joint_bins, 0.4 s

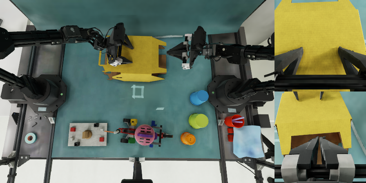R joints -49 -11 62 -64 -41 37, 173 -155 146, 14 90 -40, 99 -15 2, 0. L joints 33 5 30 114 -29 -91, 168 35 137, -5 -74 -67, -100 7 0, 66. Camera -152 -1 784, 21 0 -98, 0 -100 0

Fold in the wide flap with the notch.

128 128 128 129 128 127 0 128 129 128 125 128 131 254
